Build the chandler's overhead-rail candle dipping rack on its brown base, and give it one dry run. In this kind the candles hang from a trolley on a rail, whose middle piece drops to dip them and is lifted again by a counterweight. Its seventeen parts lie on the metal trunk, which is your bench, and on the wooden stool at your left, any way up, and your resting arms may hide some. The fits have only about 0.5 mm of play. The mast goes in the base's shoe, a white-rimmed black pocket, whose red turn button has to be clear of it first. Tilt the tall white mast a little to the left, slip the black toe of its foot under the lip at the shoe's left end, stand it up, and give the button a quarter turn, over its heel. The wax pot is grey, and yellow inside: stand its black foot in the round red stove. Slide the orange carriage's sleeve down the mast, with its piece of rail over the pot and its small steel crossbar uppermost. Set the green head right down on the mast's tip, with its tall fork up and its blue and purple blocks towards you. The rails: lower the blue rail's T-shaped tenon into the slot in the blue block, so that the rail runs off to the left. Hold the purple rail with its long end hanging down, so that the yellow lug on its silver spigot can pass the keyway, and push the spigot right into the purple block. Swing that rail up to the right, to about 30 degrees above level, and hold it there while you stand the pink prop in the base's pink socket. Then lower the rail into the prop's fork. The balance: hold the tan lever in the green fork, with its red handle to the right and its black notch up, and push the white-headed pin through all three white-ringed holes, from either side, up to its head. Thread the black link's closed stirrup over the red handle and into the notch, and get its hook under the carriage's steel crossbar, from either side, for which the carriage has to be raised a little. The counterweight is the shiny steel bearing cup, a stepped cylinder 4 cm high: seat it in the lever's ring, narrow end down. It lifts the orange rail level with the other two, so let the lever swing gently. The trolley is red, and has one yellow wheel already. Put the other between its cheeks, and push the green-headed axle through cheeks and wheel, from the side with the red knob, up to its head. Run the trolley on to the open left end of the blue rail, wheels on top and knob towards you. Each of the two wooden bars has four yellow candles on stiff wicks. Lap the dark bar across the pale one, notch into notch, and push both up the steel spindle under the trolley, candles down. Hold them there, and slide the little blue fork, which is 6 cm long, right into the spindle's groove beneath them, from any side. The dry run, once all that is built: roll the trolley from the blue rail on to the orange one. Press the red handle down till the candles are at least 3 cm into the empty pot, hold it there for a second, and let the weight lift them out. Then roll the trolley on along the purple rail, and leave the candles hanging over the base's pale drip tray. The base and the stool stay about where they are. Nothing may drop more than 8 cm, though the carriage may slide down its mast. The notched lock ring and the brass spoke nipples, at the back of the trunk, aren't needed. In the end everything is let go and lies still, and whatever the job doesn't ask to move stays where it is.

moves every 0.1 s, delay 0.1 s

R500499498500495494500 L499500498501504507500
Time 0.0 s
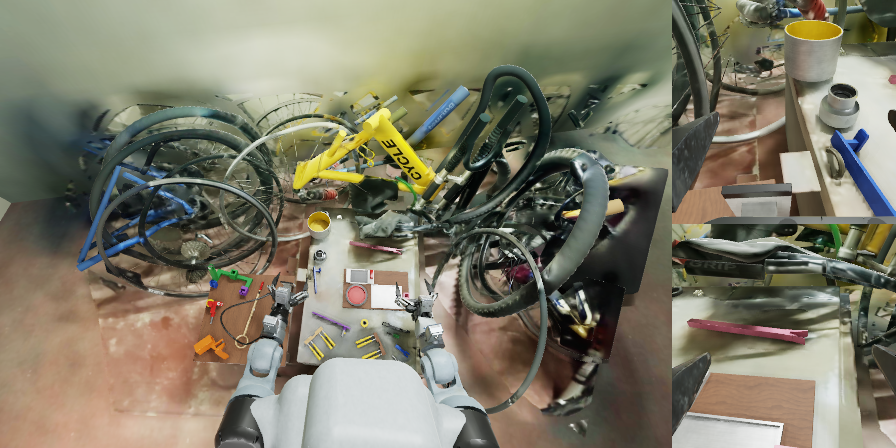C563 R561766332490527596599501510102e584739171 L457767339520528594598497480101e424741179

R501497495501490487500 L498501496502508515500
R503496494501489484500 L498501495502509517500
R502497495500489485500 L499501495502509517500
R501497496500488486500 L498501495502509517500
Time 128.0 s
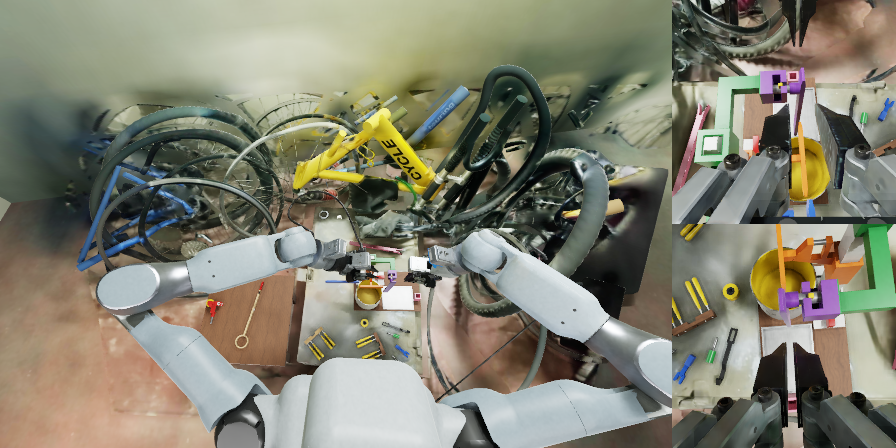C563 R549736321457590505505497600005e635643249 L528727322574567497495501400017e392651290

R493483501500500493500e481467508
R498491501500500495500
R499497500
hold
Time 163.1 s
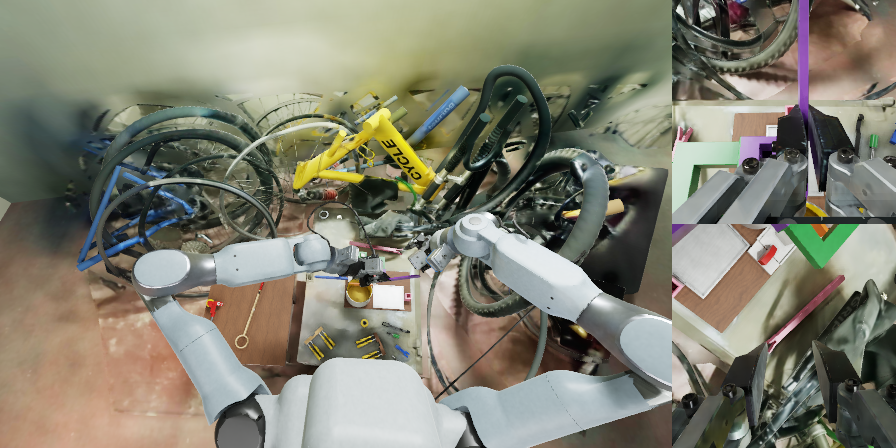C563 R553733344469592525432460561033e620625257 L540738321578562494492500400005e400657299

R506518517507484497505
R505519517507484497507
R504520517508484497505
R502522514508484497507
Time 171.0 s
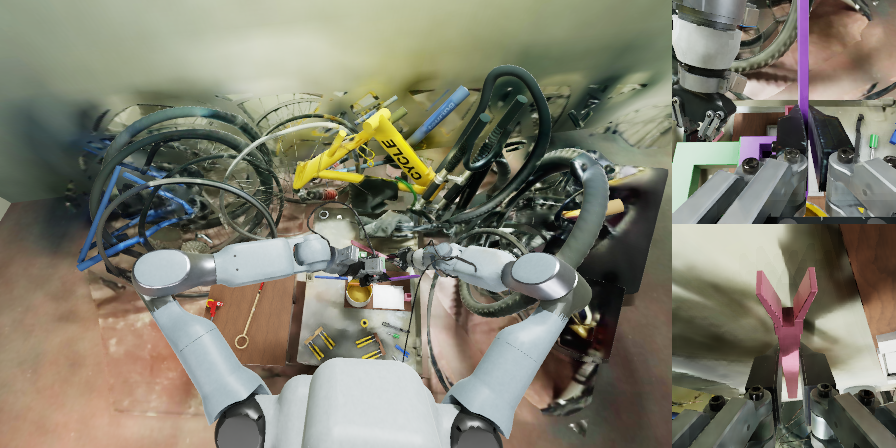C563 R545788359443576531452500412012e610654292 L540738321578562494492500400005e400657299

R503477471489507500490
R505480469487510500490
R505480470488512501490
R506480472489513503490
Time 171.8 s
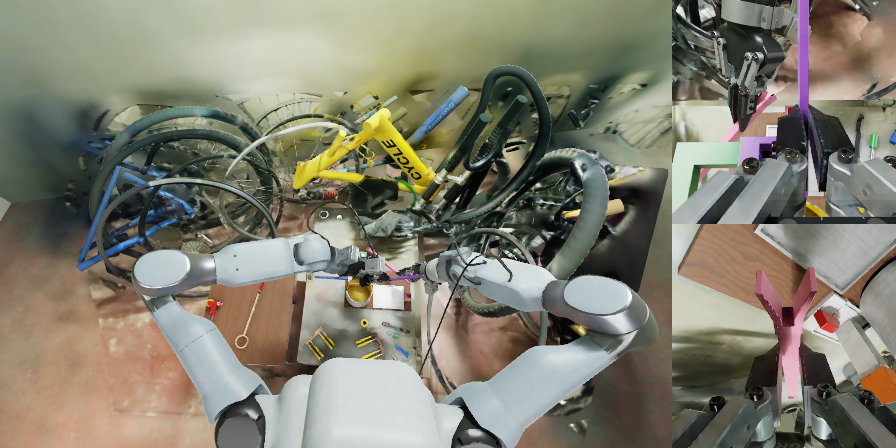C563 R552771338448582525426470440012e622639272 L540738321578562494492500400005e400657299

R507486487492516505490
R506487489492515505490
R505489490492515505490
R505489493492515505490
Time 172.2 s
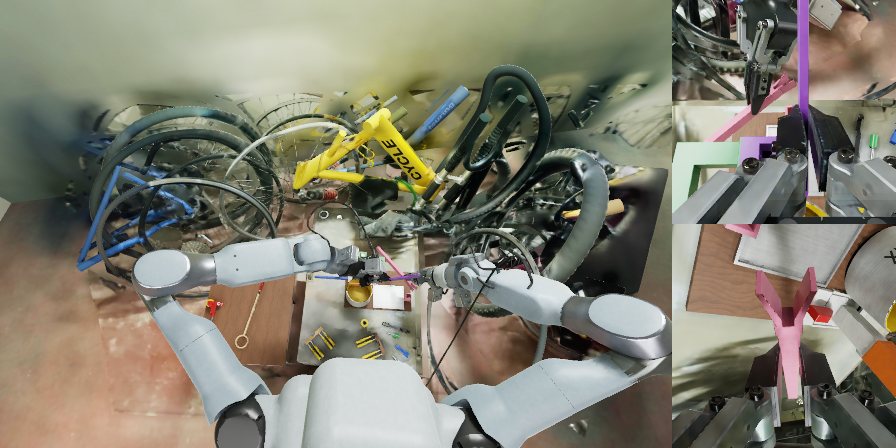C563 R555767334448581526417460460012e626638263 L540738321578562494492500400005e400657299

R504489493491515505490
R505489494491515504490
R504490495491515504490
R503491495491515505490
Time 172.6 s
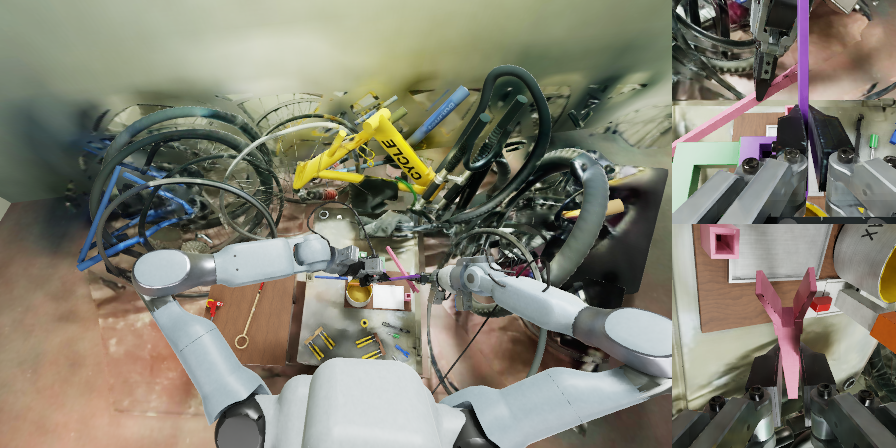C563 R558763331449582527414450490012e629637256 L540738321578562494492500400005e400657299

R503491496491514505490
R503491496491514505490
R504491498491514505490
R504492498490514505490
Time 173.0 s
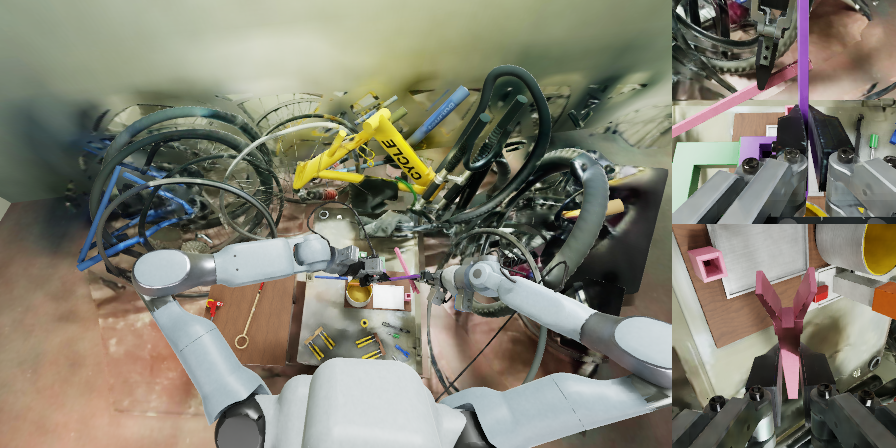C563 R559760330449582527418444513012e629635253 L540738321578562494492500400005e400657299

R504492499490514505490
R504492500490514505490
R504492500490514505490
R504492500490513506490
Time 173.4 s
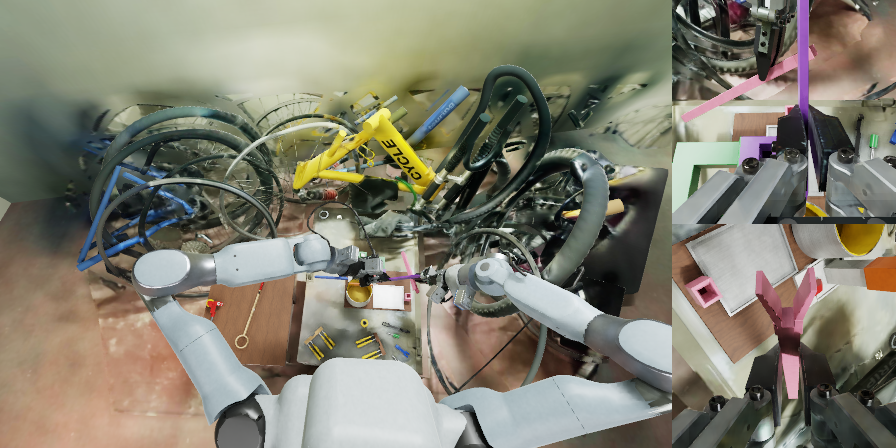C563 R560757329448581525428442539012e628633252 L540738321578562494492500400005e400657299

R504492500490513506490
R504493500490513506490
R503492500489512506490
R504492501489512506490
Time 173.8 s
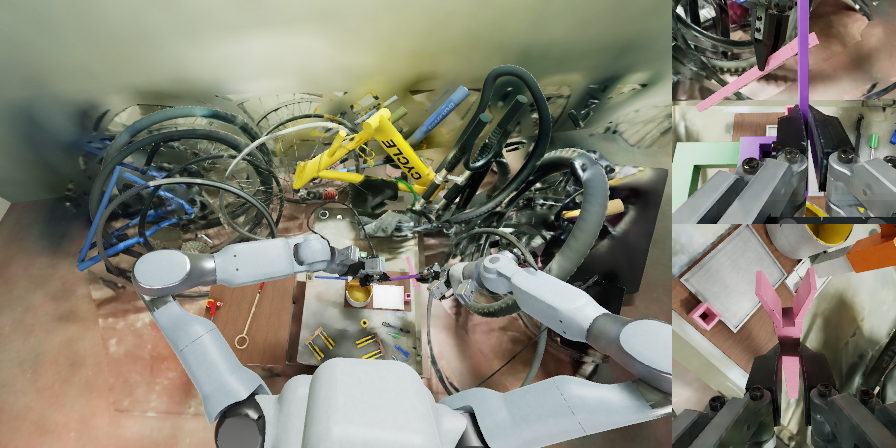C563 R560754328444580522444444561012e627631251 L540738321578562494492500400005e400657299

R504493502489512506490e502502499
R504494500488512507490e505506498
R501492501488511508490
R502492502488511507490
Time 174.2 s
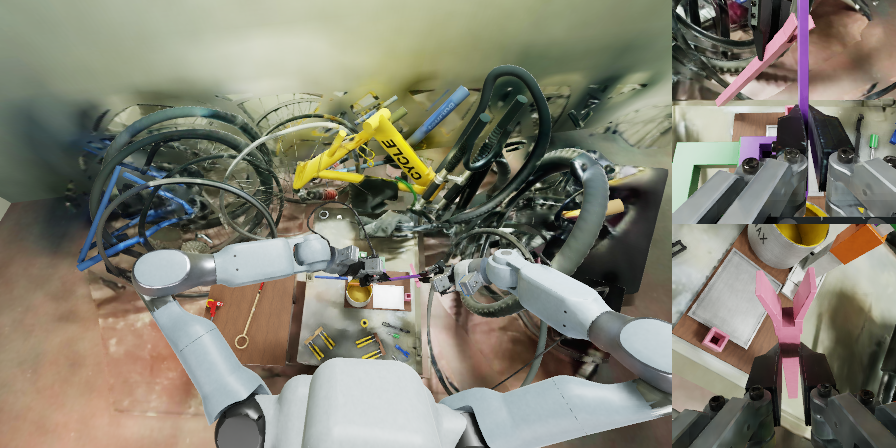C563 R561750328439577518464453581012e627631251 L540738321578562494492500400005e400657299

R504493502488511506490e505507499
R504494502488511506490e510512496
R501492503487511508490
R501491503487510507490
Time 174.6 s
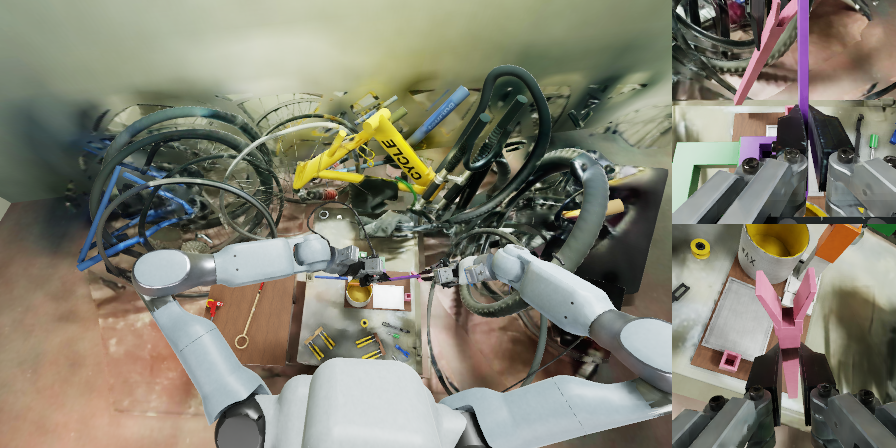C563 R562748328435574514480466592012e628632252 L540738321578562494492500400005e400657299

R503493503487509506490e505509502
R503493502486509506490e507512500
R501492502487509507490
R501493501488509506490
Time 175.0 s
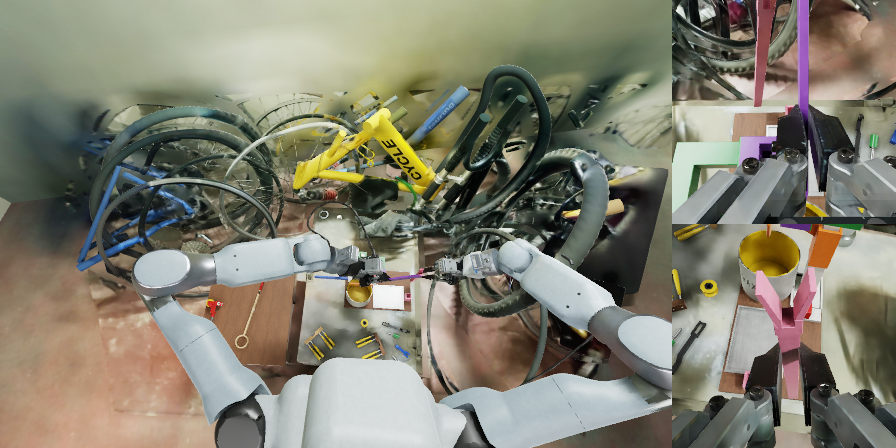C563 R562744328428569508498487599012e629635253 L540738321578562494492500400005e400657299

R500495494491507505490
R498496489494505503490
R497497491496503502490
R497497492
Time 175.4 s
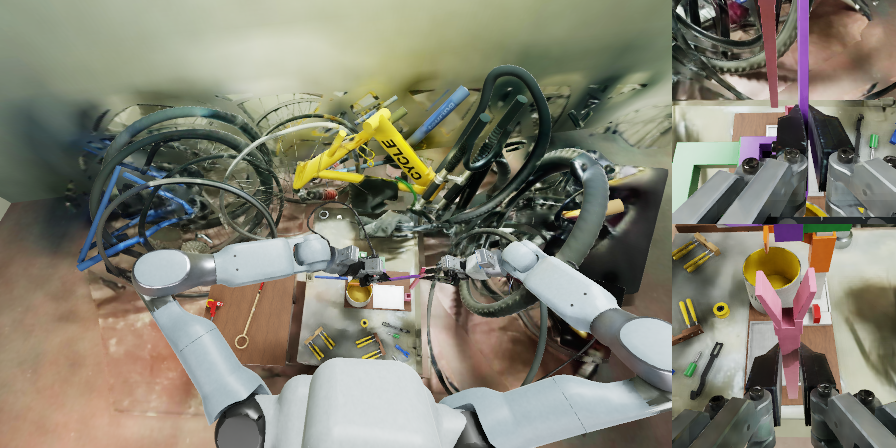C563 R562743325426567507506497600012e630636252 L540738321578562494492500400005e400657299

R498499492
R497499492
R497499493
R497499492
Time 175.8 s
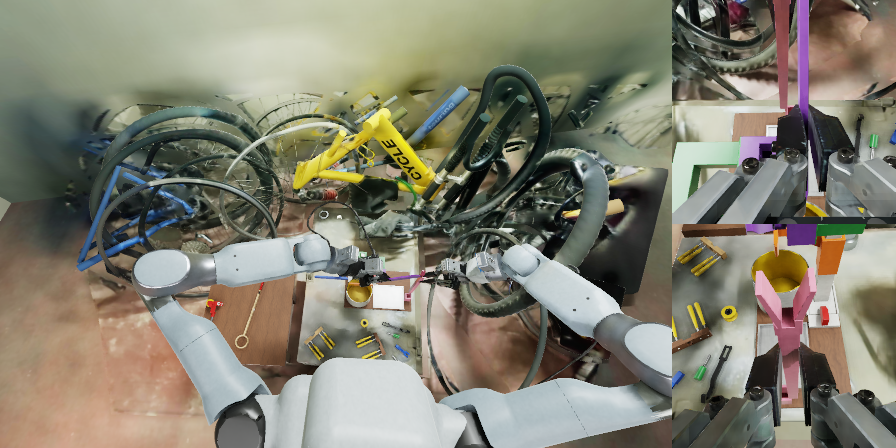C563 R562743323426566506507498600012e631636249 L540738321578562494492500400005e400657299

R497499492
R497499494499500501490
R498499498
hold
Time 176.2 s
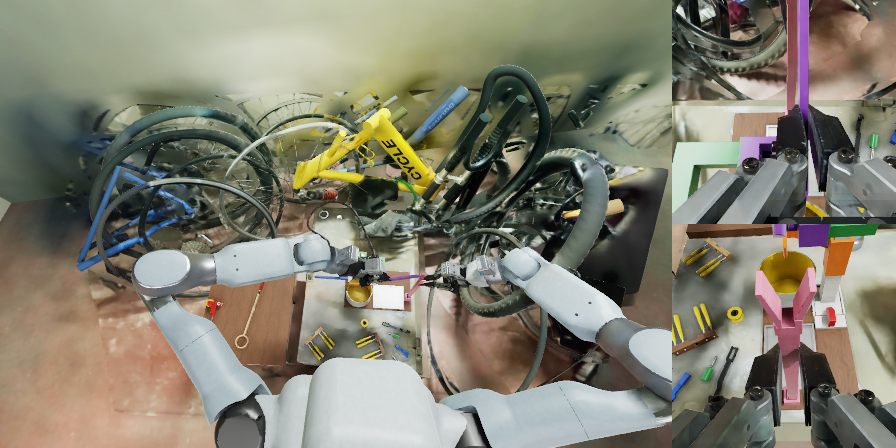C563 R561742320425566506507498600012e631636248 L540738321578562494492500400005e400657299

Re503503496
Re503503496
hold
hold
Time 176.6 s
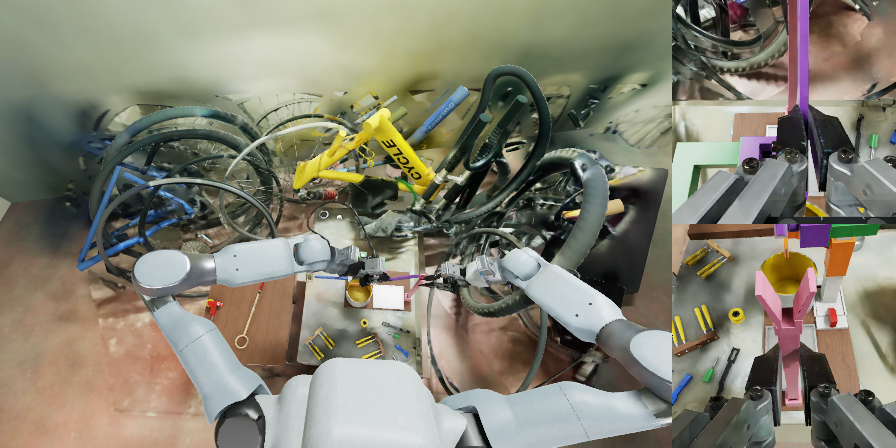C563 R561742320425566506507499600012e632636247 L540738321578562494492500400005e400657299

hold
R499501500
R499503500
R499505500500501499490
R499505500
R498505498
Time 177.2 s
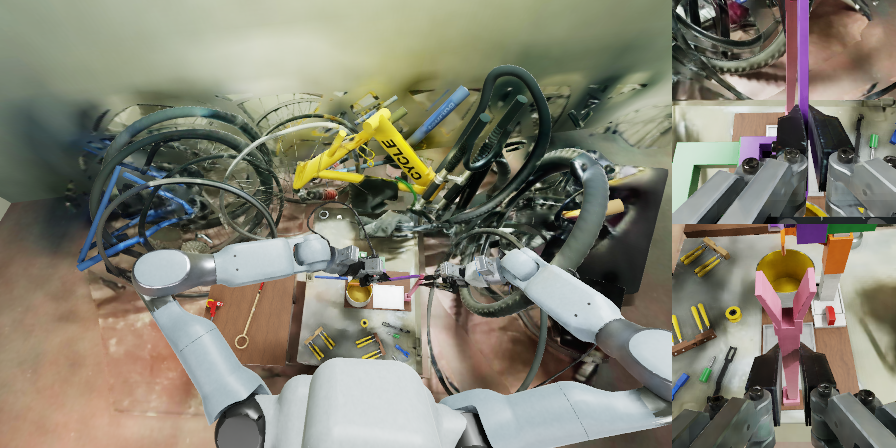C563 R561744320426567507507498600012e632637248 L540738321578562494492500400005e400657299

R499507499
R498505499
R499505500
R500505501
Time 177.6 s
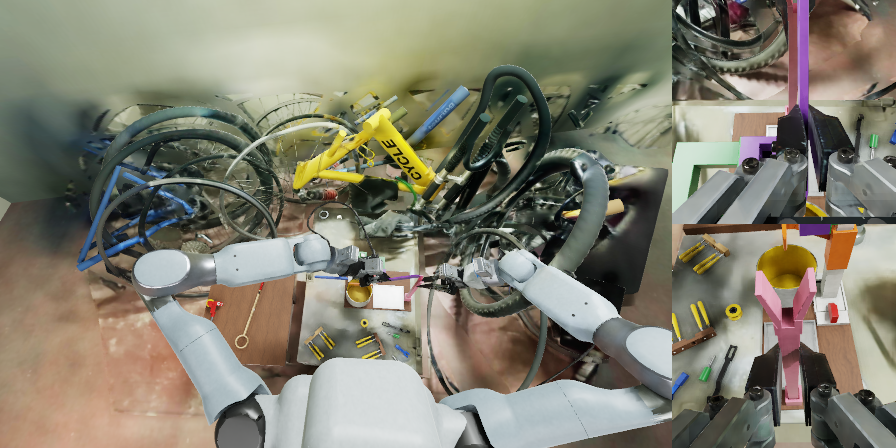C563 R560746320426567506508499600012e632637249 L540738321578562494492500400005e400657299

R500506501
R500506501
R500507500
R500506500
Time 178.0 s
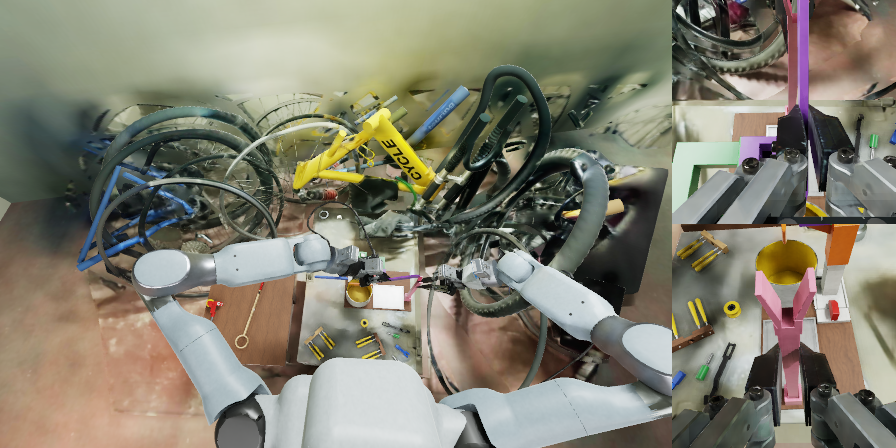C563 R560748320426567506507499600012e632638250 L540738321578562494492500400005e400657299

R500506500
R500507501
R500506501
R500506500
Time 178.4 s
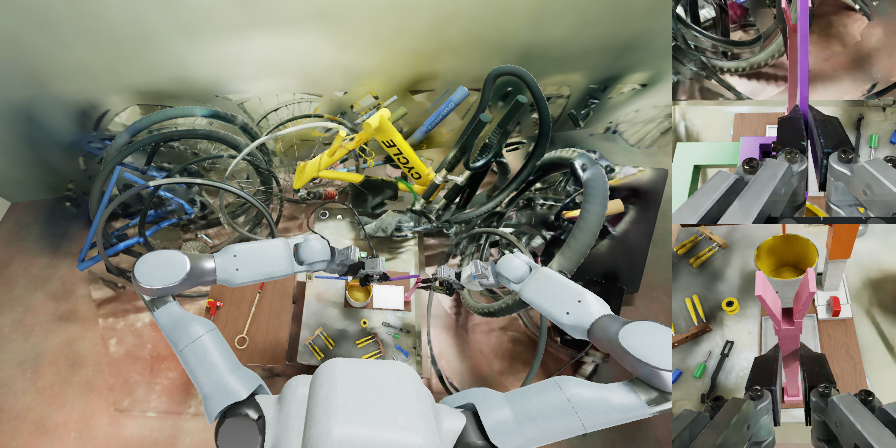C563 R560751320426567506507499600012e632640251 L540738321578562494492500400005e400657299

R500507500
R500507500
R500503501
hold
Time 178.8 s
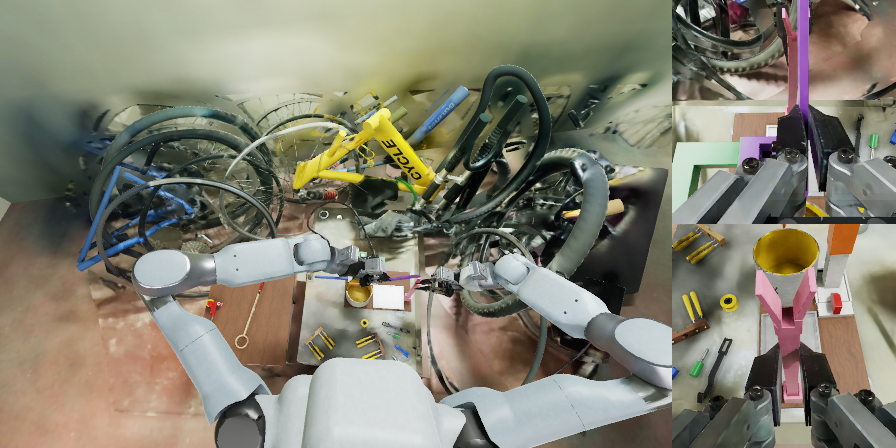C563 R560753320426566506507499600012e632641253 L540738321578562494492500400005e401657299

R500500500
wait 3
L501501501500500504509
L501501501501500508500
L501502501502500510500
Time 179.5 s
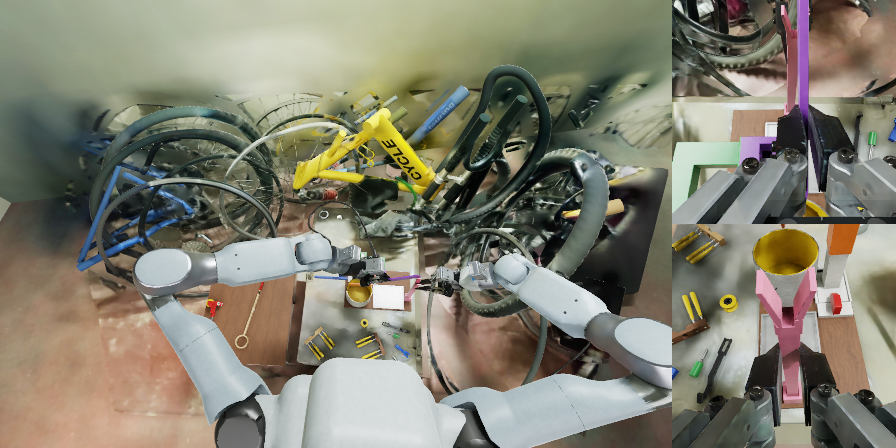C563 R560753320426567506507499600012e632641253 L540738321576565494492499400005e402656300

L502502501502499509500
L502503501501500509500
L501503501501500510500
L501503502501500510500e525473503
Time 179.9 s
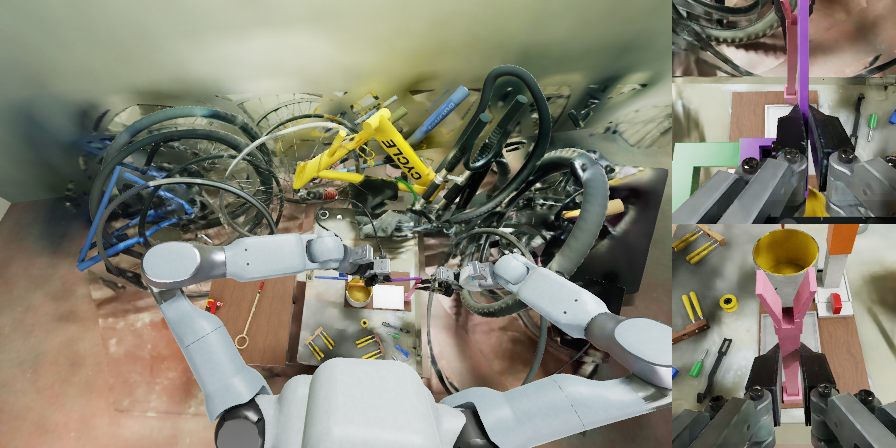C563 R560753320426567506507499600012e632640253 L540740321566575495493499400005e409650303

L501503502502500510500e528469501
L500503503502500510500
L500503502502500509500
L500503502501500509500e531471497
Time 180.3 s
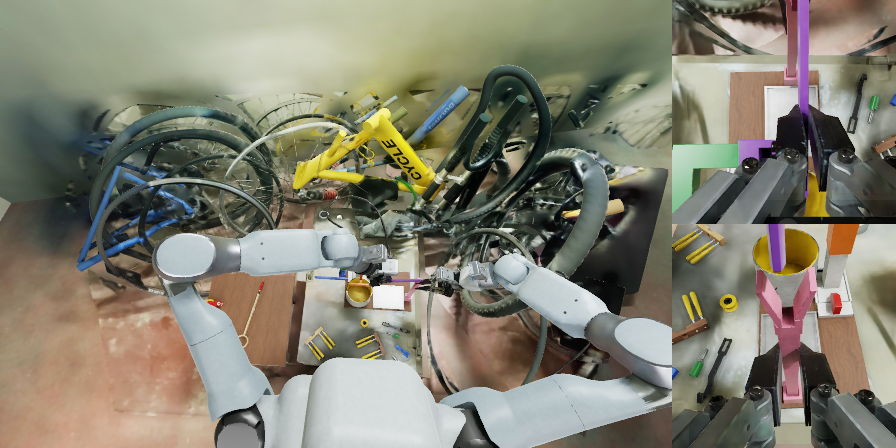C563 R560753320426567506507499600012e632640253 L541741321555584496493500400005e420640304

L500503500501500509500e536465494
L499503502502500509500
L499503502501500508500
L499503502501500508500e528479493
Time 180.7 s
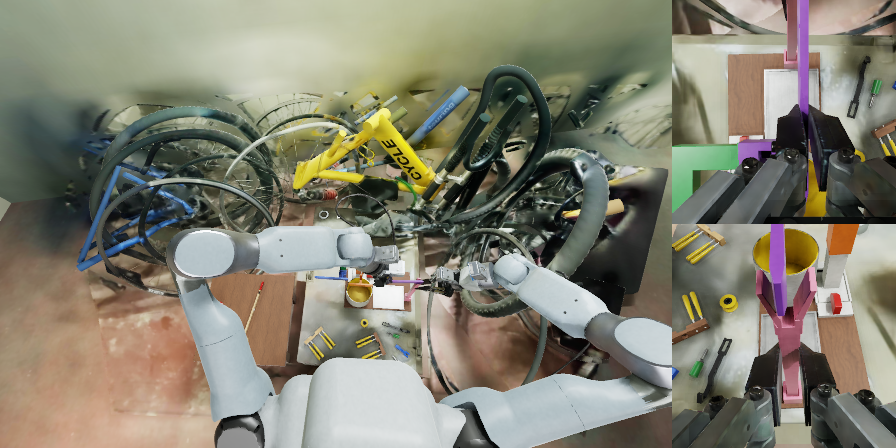C563 R560753320426567506507499600012e632640253 L541742321544590497493500400005e431630302

L499503501501500507500e531477490
L498501502501500505500
L499501501
L499500501
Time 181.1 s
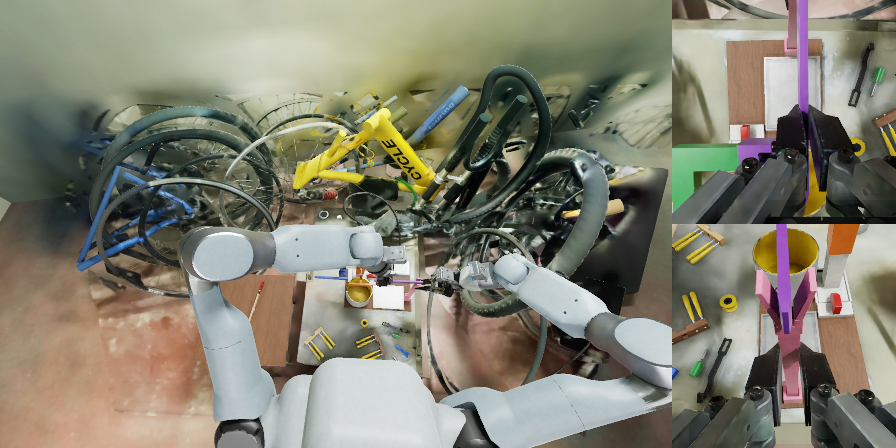C563 R560753320426567506507499600012e632640253 L541743321537593497493500400005e440624300

hold
hold
R500500500500500500514 L499501500500500500516
R500500500500500500513 L499501500500500500516
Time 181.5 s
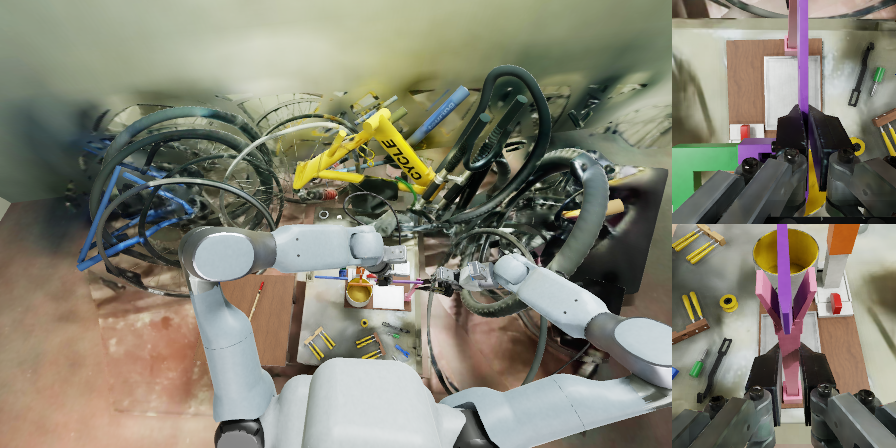C563 R560753320426567507507499600012e632640253 L541743321537593497493500400007e440624300

R500500500500500500510 L500500500500500500511
hold
hold
hold
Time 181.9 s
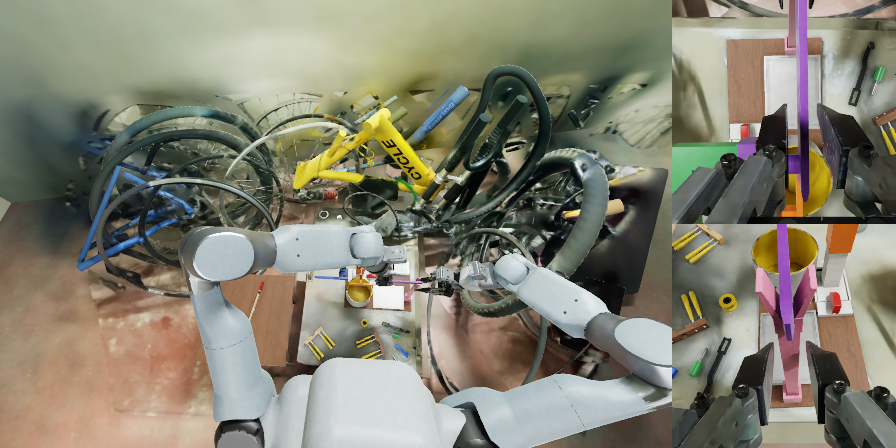C563 R560753320426567507508499600023e632640252 L541743321536593497493500400019e440624300

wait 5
R507493499 L496491500
R515486499 L492481500
R518484500501499500500 L487477501500499499500
R518486499501498499500 L485478499500498498500e488479478
R512492496502495496500 L475485496499496497500e481479475
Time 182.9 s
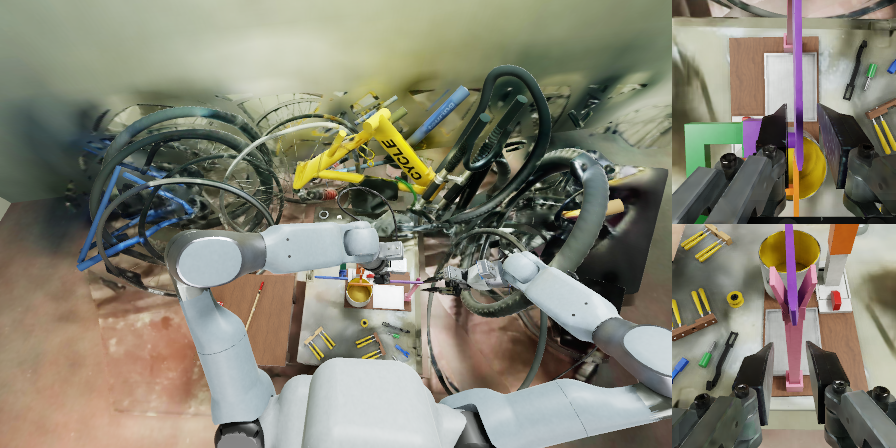C563 R565748319426567505505499600023e633639249 L537736321538593497494499400019e435621296

R508497495502492494500 L466491495499494497500
R503499494501492494500 L466495494498494497500
R502501494502492494500 L468497491498494496500
R501502492502490494500 L466498491498493495500e470492473
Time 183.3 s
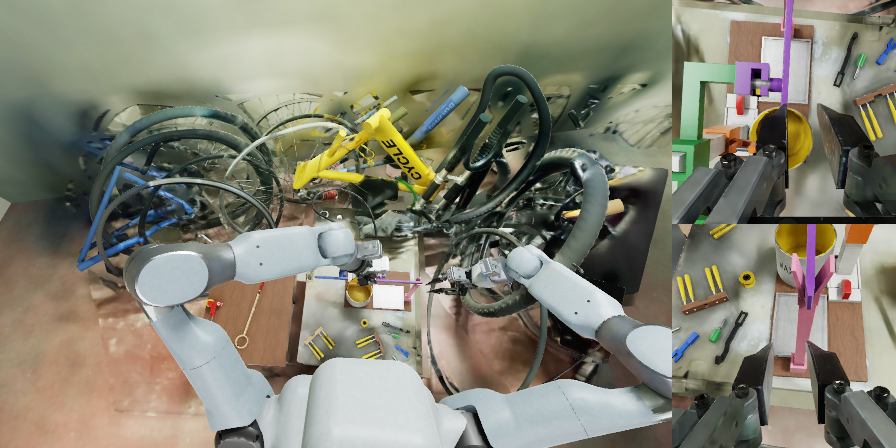C563 R569748316432574498493496600023e631635249 L524732319544590499503497400019e422616286

R500502491501490494500 L463499490498492495500e470492470
R500501494501493496500e499498501 L472500494499495498500
R500502492501493496500e500500501 L474502494498494498500
R500503491501491495500 L470503493497492496500
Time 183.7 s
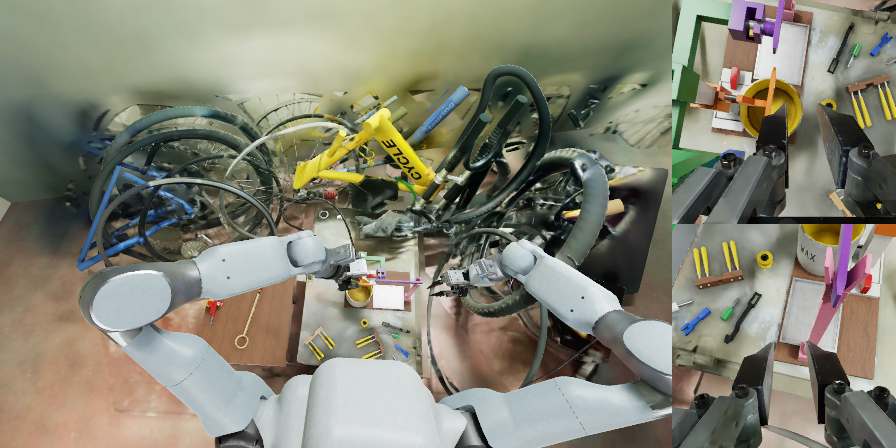C563 R570749314438578493482495598023e629633251 L513732316548588501511495401019e411615277

R499502490501490495500 L464504493497491495500
R499502493501493497500 L475503494498494497500e480503480
R499503492500492497500 L476504494497494497500e482503480
R499504490501490495500 L469507494497492497500
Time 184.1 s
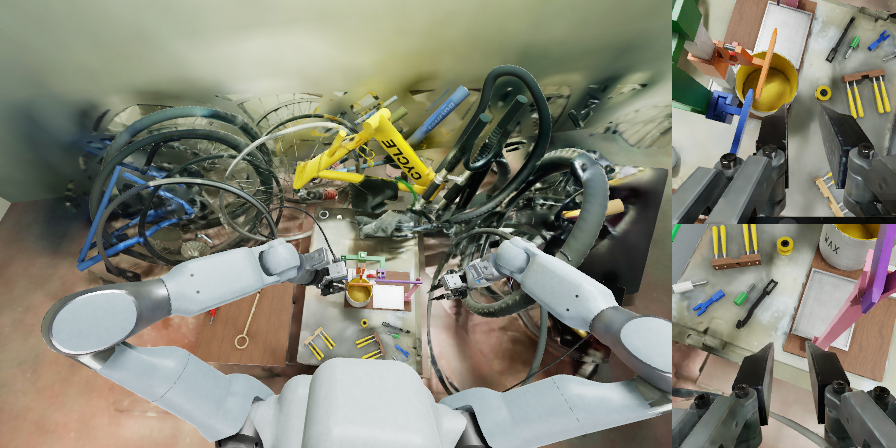C563 R570750310445583486469495595023e627631252 L500733314553585503521490403019e397619268

R498504489501489495500e499500503 L464509493496490496500
R497502492500493498500e502504500 L477506494497493497500
R496503493501493498500 L477508495497493497500
R498506489501490497500 L471511496497491497500
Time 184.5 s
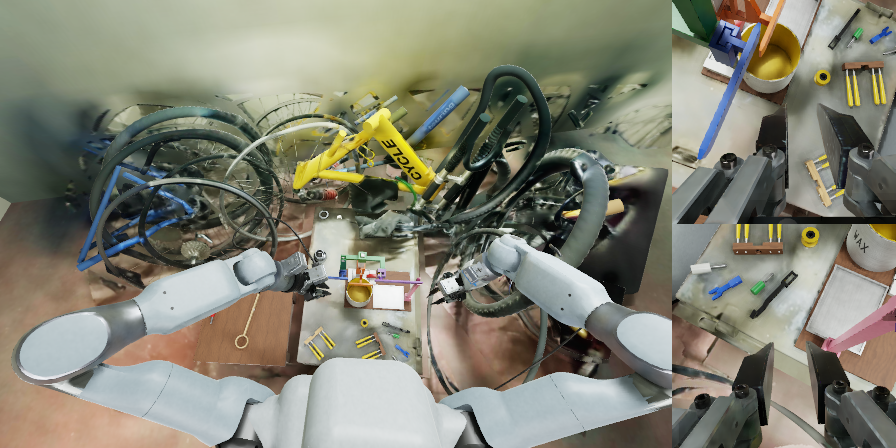C563 R570751307452586481458496591023e626631254 L490735312556582506531485406019e388624259

R495505487501489497500 L466513494496489496500e477516470
R497504491500493498500 L477509496497493497500e489507479
R495504490500492499500e504506501 L478510496497493498500
R496507488501489498500e505509501 L472514497498491498500
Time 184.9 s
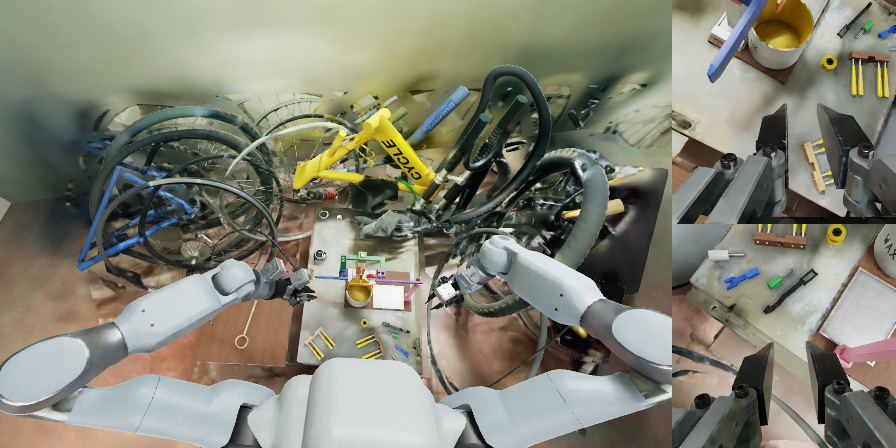C563 R570753303458588476446497584023e625630256 L478740310559580509541480411019e381629249

R493507486501488499500 L468517496497489498500
R494505490501492500500 L478511497497493498500
R494506490501492500500 L478512497499493499500
R494507487501490500500 L472515498500491500500
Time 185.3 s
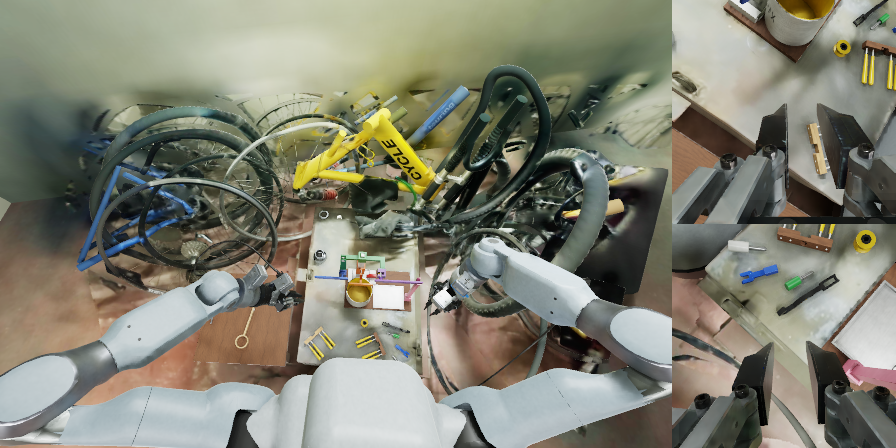C563 R568756299464589473435497576023e626632257 L468745309560579513550476417019e378632241

R492508484500489500500e504509503 L468519495498490500500
R494506488500492500500e506511501 L476514496498493501500
R492507488501491501500 L475515496500493501500
R492509486501489500500 L471517496501492501500
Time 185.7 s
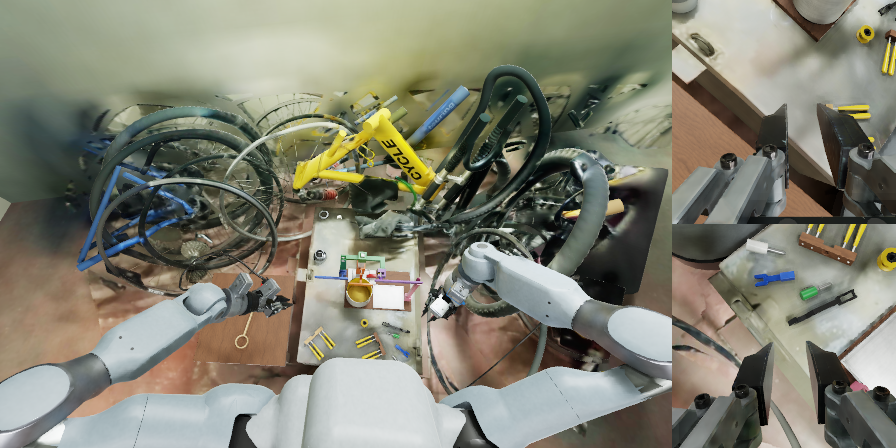C563 R567759294469590469425496566023e627635258 L458751308558579519559475423019e378630236

R489510483501487501500 L468520493500490502500
R493506489500492501500e504509503 L480512496500494502500
R492506488500492500500e504511504 L480513494501494501500
R491510486501488500500 L474517494503492502500
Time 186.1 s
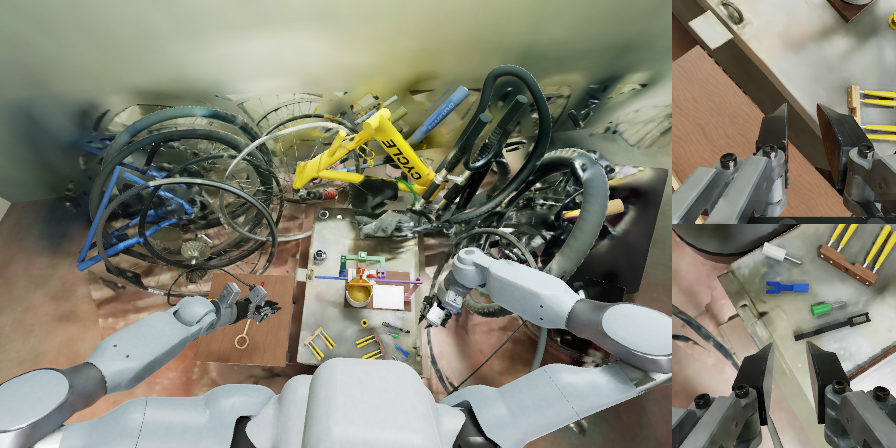C563 R564762289474590466416496554023e627637261 L448757306554580527567477430019e380628234

R489510484500487501500 L473519491501492502500
R489510483500486501500 L475519490502492502500e499501496
R489512482501484500500 L471521491504490503500
R490509485500488500500 L480516491502492501500
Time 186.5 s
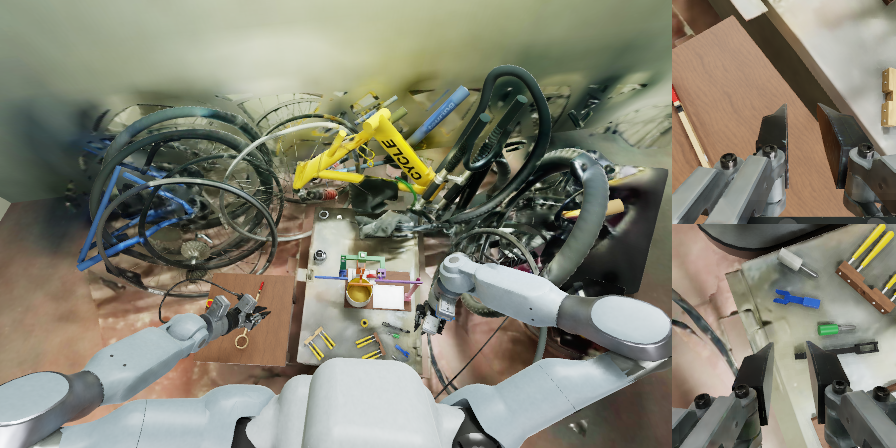C563 R561767284481591464407495536023e626640266 L437764304548580537576483437019e380627233

R490508485500487500505e495509515 L482517490502492501500
R490511484501483499505e492509520 L476521492504491502500
R488511481500481498500 L475524487504490502500
R489511482500481498500 L476522488504489502500
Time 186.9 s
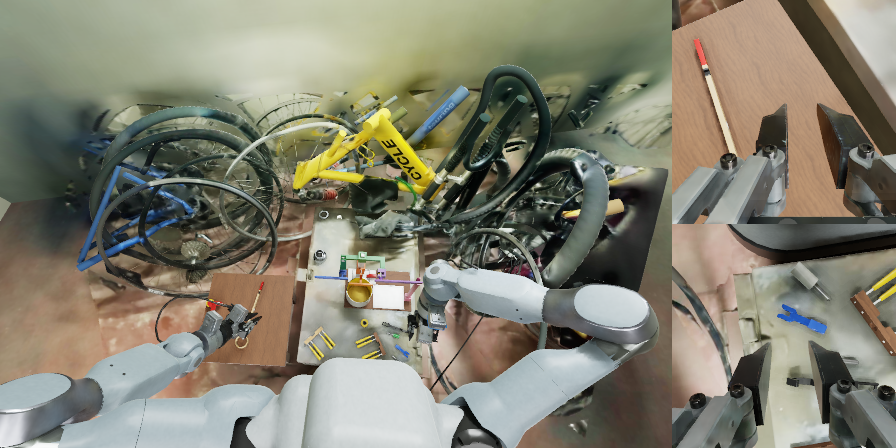C563 R558771278491592462401496515026e622642273 L428771301541578547583489446019e378630233

R490510484500480498500 L480521488503490502500
R490509484500480499500 L482520489503491502500
R490508485501481499500 L485518490503491501500
R491508484501481500500 L486516490503492501500
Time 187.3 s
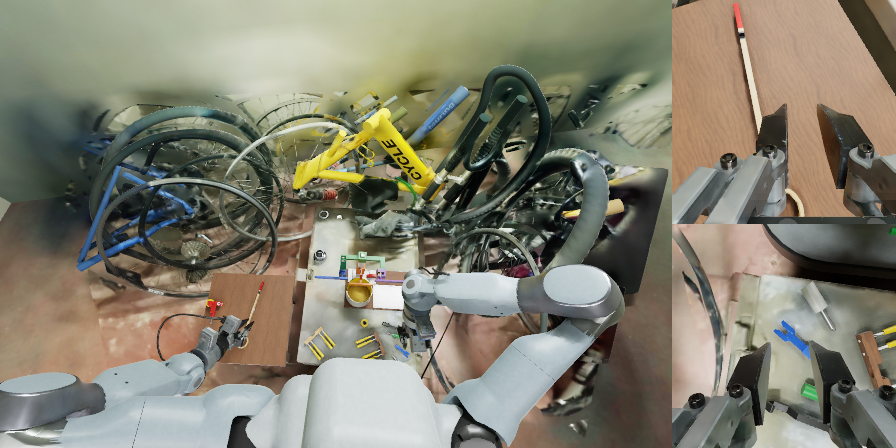C563 R554775273505593463401500487027e613643284 L420779298532575558590494458019e375636235

R491508485501481501500 L488514491503493501500
R491507485502481501500 L489513493502493500500
R494503490501489501500 L494509495501496500500
R495503490501490501500 L494508495501497501500
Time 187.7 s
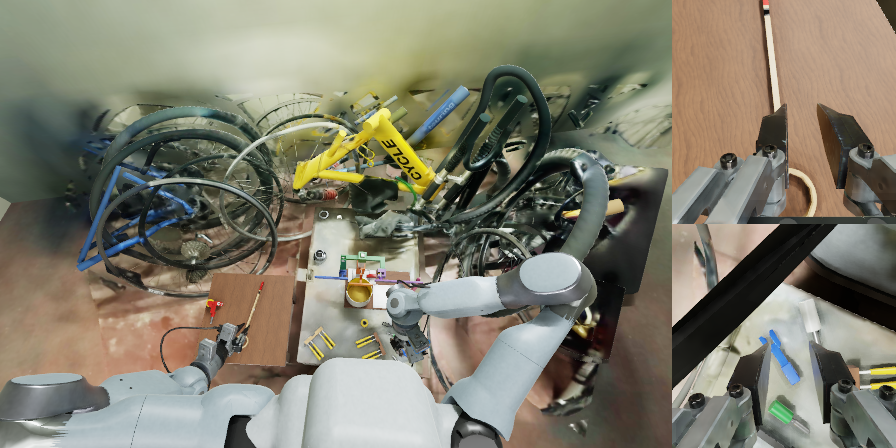C563 R551778269513594468408500462027e606645291 L415783296525573564594497466019e372642236

R496505493502488501500 L494507496501496501500
R495504489501489502500 L494508494501496500500e495511494
R497502493501494501500 L497505496e497508492
R497502493501494501500e491498505 L496504498501497500500
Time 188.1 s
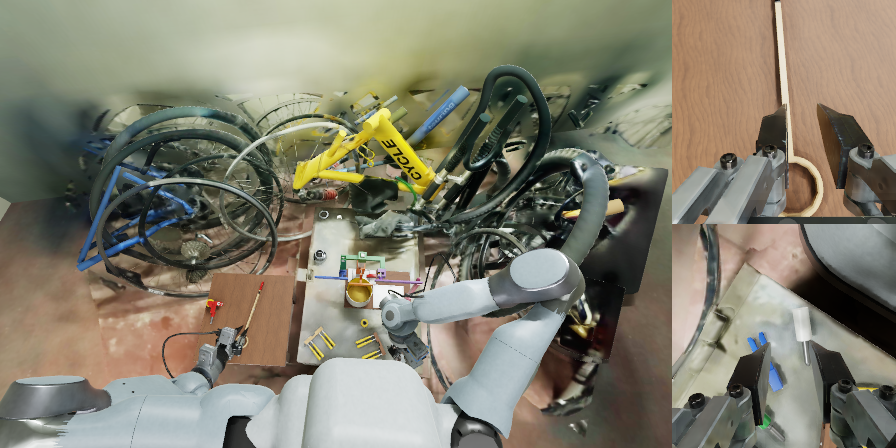C563 R550780266516595473414500449027e603647294 L414786294522572566596498471019e370645235

R496503494502492502500 L495505499501497501500
R497503492502491501500 L495506497501497500500
R497503492501491501500 L495506498501497500500
R497502494501494501500 L496505497
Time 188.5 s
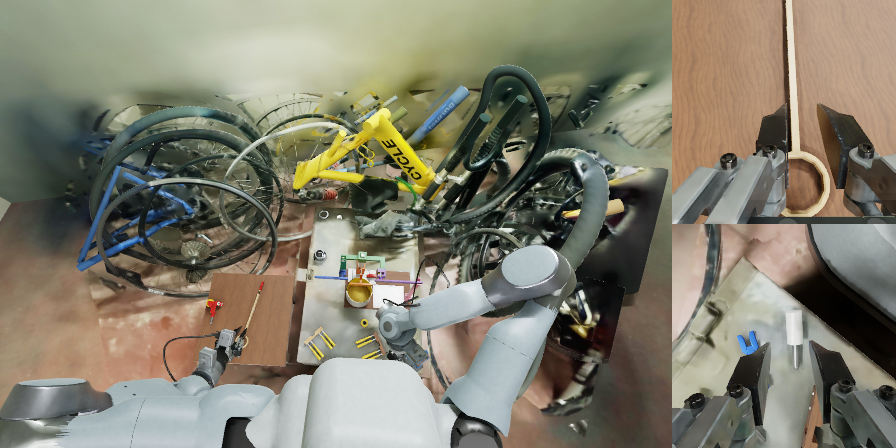C563 R549781265517596478420500440027e600647296 L412787294519570568597499475019e369648234

R499500496 L499502498
R500500498 L499501499e499502494
Le499502494
hold
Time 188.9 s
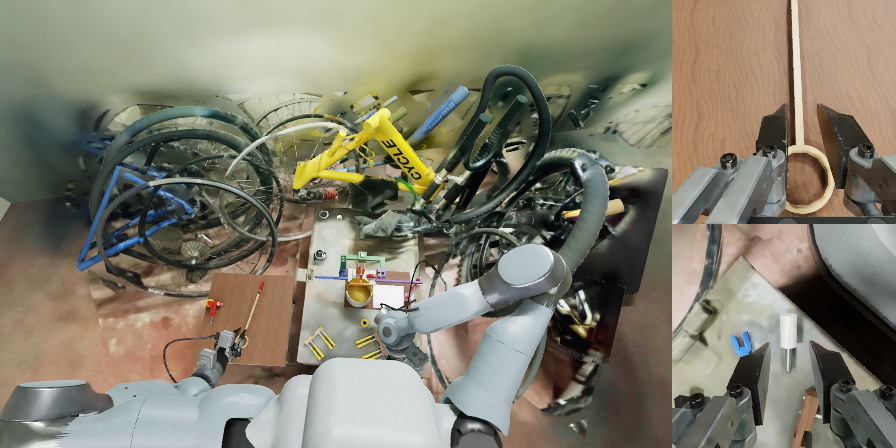C563 R548781263517596479422500437027e599648297 L411788293518571569597499476019e369649234

hold
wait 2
R502506498499502500500 L501506503
R504513497499505500500 L503511507500500501500
R504516497499505500500 L503512511
